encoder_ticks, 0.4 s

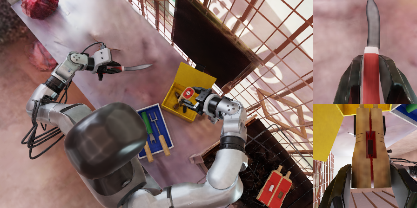R joints -122 -47 119 19 -92 10 -56, 298 23 175, -16 75 -65, -98 -20 0, 42. L joints 25 50 37 -12 -33 22 -54, 198 293 48, 69 -42 -59, -51 -86 3, 18. Camera 89 -77 867, 16 20 -97, 78 -63 0
663,1513,3401,2267,998,2163,1411,42,2337,2614,2467,1909,1676,2293,1435,18

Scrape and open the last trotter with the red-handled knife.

665,1483,3412,2197,978,2184,1455,0,2248,2728,2452,1857,1569,2411,1388,0
